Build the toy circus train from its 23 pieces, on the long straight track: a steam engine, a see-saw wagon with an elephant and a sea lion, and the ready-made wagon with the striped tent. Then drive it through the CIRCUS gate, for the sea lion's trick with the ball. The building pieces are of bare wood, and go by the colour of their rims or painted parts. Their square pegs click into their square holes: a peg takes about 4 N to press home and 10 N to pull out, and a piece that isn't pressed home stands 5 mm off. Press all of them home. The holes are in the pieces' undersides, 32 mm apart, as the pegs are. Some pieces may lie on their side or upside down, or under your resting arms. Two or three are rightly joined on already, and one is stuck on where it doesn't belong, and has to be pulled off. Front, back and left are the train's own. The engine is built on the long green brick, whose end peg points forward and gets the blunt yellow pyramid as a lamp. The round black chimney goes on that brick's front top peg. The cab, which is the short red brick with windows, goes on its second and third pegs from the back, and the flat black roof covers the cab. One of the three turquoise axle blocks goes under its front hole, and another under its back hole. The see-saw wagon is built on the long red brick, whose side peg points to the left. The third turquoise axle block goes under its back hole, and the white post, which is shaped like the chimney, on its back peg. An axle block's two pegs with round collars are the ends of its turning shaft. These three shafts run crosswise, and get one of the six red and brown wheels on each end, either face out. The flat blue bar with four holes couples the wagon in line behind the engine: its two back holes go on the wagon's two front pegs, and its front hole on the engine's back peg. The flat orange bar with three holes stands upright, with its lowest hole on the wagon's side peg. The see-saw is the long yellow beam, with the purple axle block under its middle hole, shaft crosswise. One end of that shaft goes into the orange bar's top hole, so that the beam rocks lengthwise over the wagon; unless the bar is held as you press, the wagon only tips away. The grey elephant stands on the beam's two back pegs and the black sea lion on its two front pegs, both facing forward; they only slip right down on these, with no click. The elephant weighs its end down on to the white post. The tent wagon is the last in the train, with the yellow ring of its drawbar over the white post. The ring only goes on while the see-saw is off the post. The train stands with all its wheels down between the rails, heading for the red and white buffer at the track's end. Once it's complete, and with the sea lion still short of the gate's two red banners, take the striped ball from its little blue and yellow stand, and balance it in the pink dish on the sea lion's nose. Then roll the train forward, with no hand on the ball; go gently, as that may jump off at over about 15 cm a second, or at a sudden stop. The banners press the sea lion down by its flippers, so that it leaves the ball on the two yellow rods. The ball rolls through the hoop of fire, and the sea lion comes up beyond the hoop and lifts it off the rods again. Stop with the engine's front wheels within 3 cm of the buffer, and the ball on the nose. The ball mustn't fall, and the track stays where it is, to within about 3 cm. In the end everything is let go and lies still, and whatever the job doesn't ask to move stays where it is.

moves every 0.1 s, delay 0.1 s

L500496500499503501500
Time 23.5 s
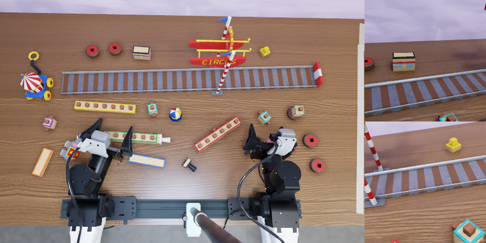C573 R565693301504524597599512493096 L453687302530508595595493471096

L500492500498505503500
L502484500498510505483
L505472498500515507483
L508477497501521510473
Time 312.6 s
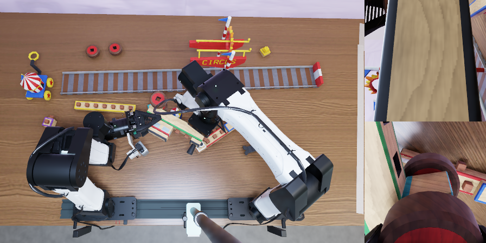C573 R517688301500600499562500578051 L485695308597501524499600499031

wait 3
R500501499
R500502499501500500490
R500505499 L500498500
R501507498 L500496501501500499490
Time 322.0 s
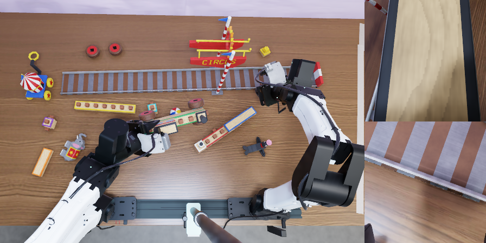C573 R575712343487586550593493537064 L484693302562554557523556421031

R515498533502497500500 L497501491490498502490
R514500529500497501500 L497501491491499502490
R514501530499496502500 L497499491492499502490
R518501540499496502500 L497499491493500502490
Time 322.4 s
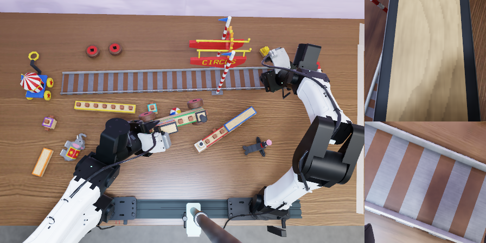C573 R580711355486585551592492539064 L484693301561556556524554420031

R514503528499497502500 L497499491493500502490
R512505525497496502500 L498500491494500502490
R511506527496496503500 L497504491494500502490
R515505537497496503500 L497509490494500502490
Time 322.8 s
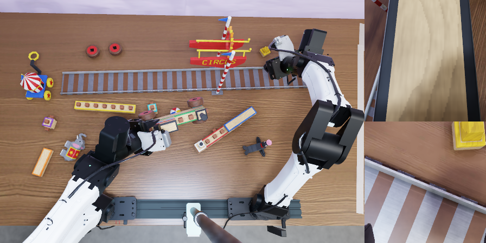C573 R584711367484585550591494540064 L484691301561556556525553419031

R515511535497496503500 L497509492495500502490
R512514527495496503500 L498507494496500502490
R509516521495496503500 L499505497
R505513511496496502500 L499502499
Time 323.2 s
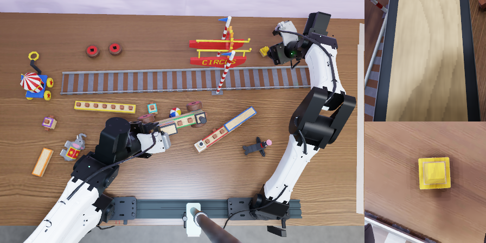C573 R589712380481585549590495543064 L483693299560560553524550417031

R501515505496496502500
R499516503497496502500
R499516506498497502500
R499517505498497502500
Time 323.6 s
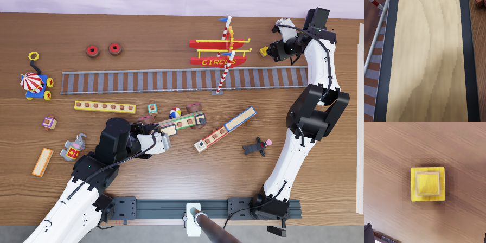C573 R589715383479587546589498545064 L483693299560561552524549416031

R498516505499497502500
R498513505500497502500
R498512505500497501500
R498512507500497501500
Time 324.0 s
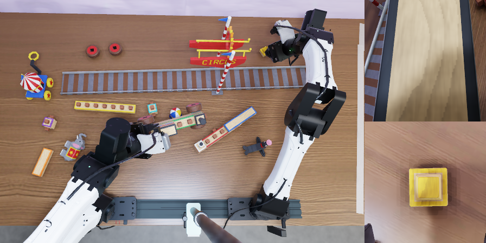C573 R589719384478587544589500545064 L483693299560561552524549416031

R499511506500497501500
R498510504
R498508501
R498506501
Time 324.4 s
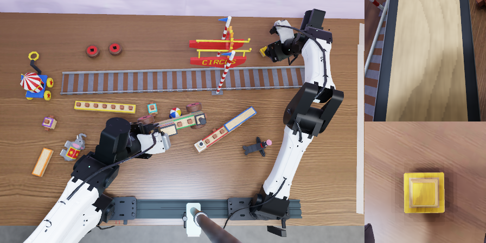C573 R589721385478587543589500546064 L483693299560560553524549416031

R498505502
R498505502
R499505502
R499504501
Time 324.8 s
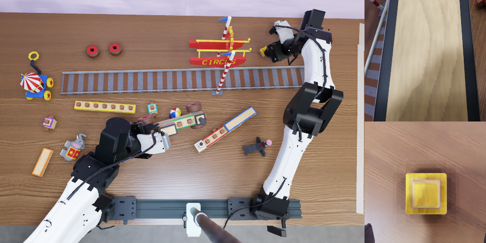C573 R589721385477587543588500547064 L483693299560560553524549416031

hold
hold
hold
hold
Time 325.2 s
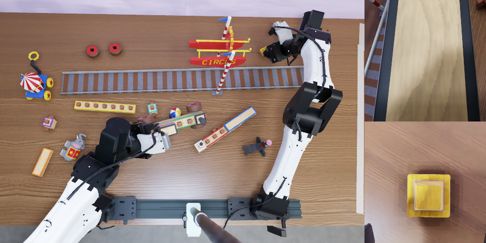C573 R589722385476587543588501548064 L483693299560560553524549416031

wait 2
R500503503
R498507506
R497512508501501500500
R496515509
R495514508
R495512508
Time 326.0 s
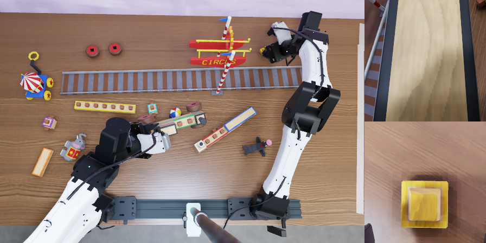C573 R588725387476587543588500548064 L483693299560560553524550416031

R495509508
R496506508
R497504507
R498505506
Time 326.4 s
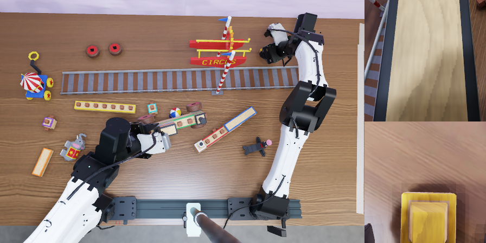C573 R587729389475587543587501549064 L483693299560560553524550416031

R498507506
R498506505
R498504504
R499501503
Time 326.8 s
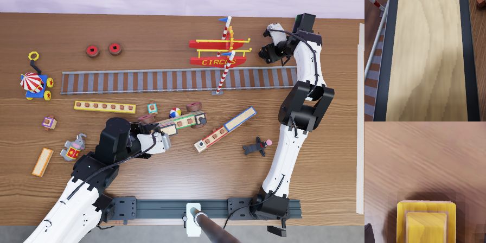C573 R587730390475587543587501549064 L483693299560560553524550416031

R499500502
R500500502
hold
hold
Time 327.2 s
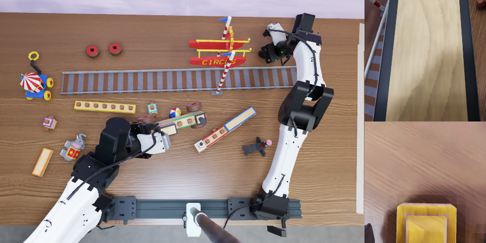C573 R586730390475587544588501548064 L483693299560560553524550416031

R500501501500501499460
R500501501500501499460
R501501500500501499460
R501501499500500499470
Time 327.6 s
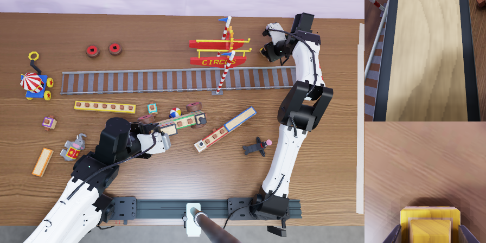C573 R586730390476586544588500548030 L483693299560560553524550416031

R501501499500500500471
R500501498499500500471
R500501498
R500501498
R500501498
R500501498
R500501498
R500501498
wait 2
R500491498
R500481498
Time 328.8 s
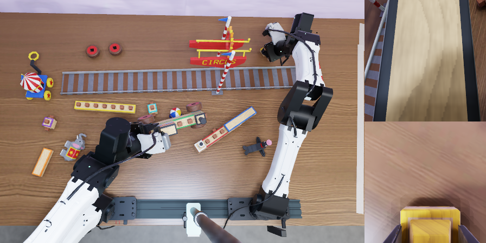C573 R586730391477587544588500547030 L483693299560560553524550416031

R499469497498503504490
R498457499498507508490
R490461488496510513490
R481473473492512518490
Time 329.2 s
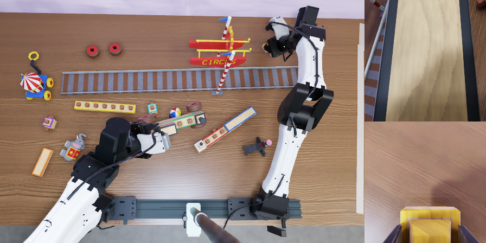C573 R586721391476586544590502544030 L483693299560560553524550416031

R480487470491509516490
R480473476496511516490
R479459482500513516490
R476456478499515518490
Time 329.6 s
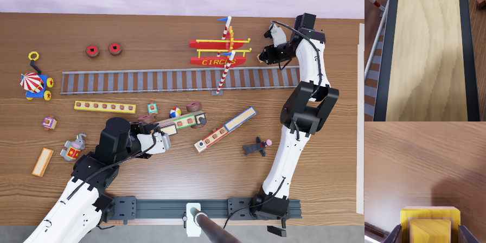C573 R580725378467589532592523532030 L483693299560560553524550416031

R476456480500515519490
R477461480499516519490
R476467479497516520490
R476470479495516520490
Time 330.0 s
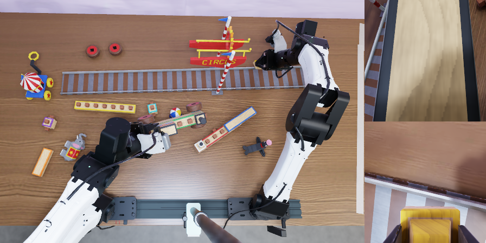C573 R573719368457585530590540514030 L483693299560560553524550416031

R476470480495516520490
R476470480494515519490
R476470479494515519490
R476470479493515519490
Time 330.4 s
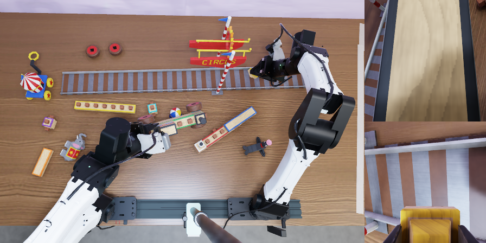C573 R567717358447581526583556493030 L483693299560560553524550416031

R475471478492514519490
R474472478491514519490
R474473477491514519490
R473473476490513519490
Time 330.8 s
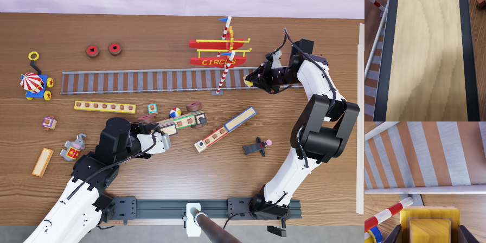C573 R561715349438575524570566472030 L483693299560560553524550416031

R473473476489513518490
R473473477489512518490
R473475475488512518490
R472475474487512518490
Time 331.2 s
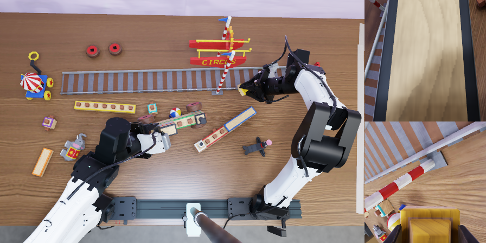C573 R553712339430569520554569452030 L483693299560560553524550416031

R472475473487511518490
R471475472486510518490
R470475471486510518490
R469475470484508517490
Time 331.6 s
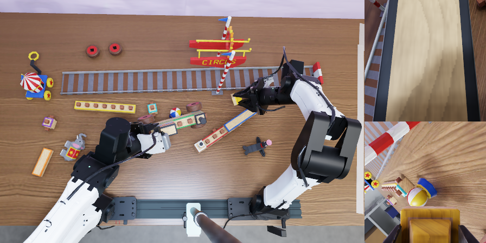C573 R546710329423561517537565434031 L483693299560560553524550416031

R468474469484507517490
R477476480490505513490
R477477482490503512490
R478477486491502510490
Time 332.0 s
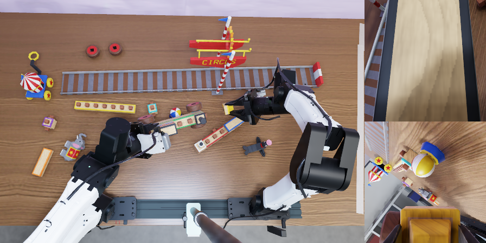C573 R538706320416554512525557422030 L483693299560560553524550416031

R478478486492501510490
R479478486493499508490
R482478489495499507490
R484480492497498506490
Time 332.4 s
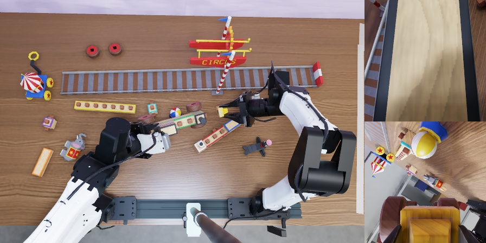C573 R532704316413549507522550416030 L483693299560560553524550416031

R487480494499498505490
R489480495500499505490
R490480496501498504490
R490479497503498504490
